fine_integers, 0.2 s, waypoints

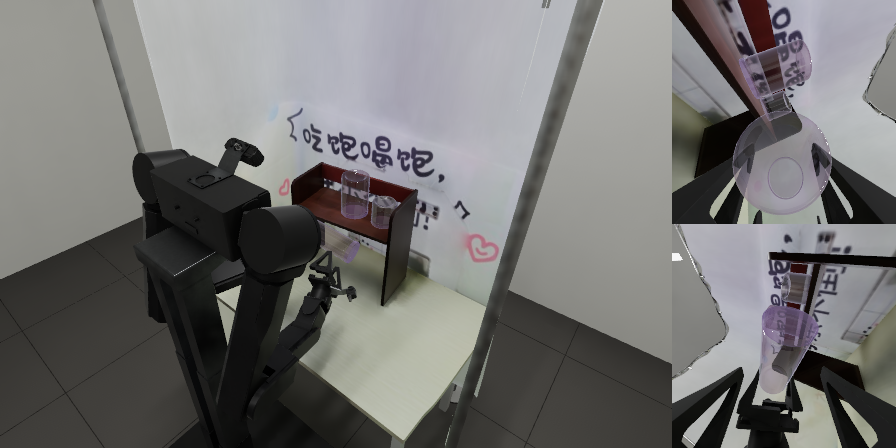R 314 -70 264, 88 31 35, 38 -2 -93, 87. L 366 37 301, 89 -38 23, -33 -20 92, 65. Camera -409 -674 1050, 64 52 -56, 63 -77 0
31364,-6975,26448,-11134,6718,-11903,8682,36624,3746,30121,13204,5965,12434,6479

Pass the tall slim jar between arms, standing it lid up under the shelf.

31471,-6506,26300,-11204,6564,-11703,8728,36305,3314,29192,12556,6098,12086,2366
